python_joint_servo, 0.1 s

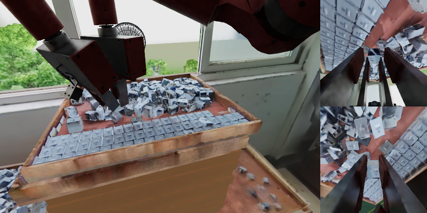R joints 46 123 -15 -19 -40 -114 -71, 444 14 52, 1 -2 -100, -79 -61 1, 19. L joints -60 82 23 -80 34 -70 -9, 422 43 59, 24 -34 -91, 80 61 -1, 34. Torso joints 338. Base. Head -14 30. Camera 85 -11 223, 85 -18 -49, -22 -97 -2
right.servo_j([0.800, 2.140, -0.261, -0.326, -0.690, -1.989, -1.242])
right.gripper.move(0.019)
left.servo_j([-1.045, 1.424, 0.394, -1.391, 0.591, -1.226, -0.156])
left.gripper.move(0.034)
torso.move(0.338)
base.move(0.000, 0.000, 0.000)
head.move(-0.245, 0.521)

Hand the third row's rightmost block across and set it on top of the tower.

right.gripper.move(0.000)
left.servo_j([-1.042, 1.426, 0.395, -1.394, 0.593, -1.220, -0.157])
left.gripper.move(0.033)
head.move(-0.244, 0.521)
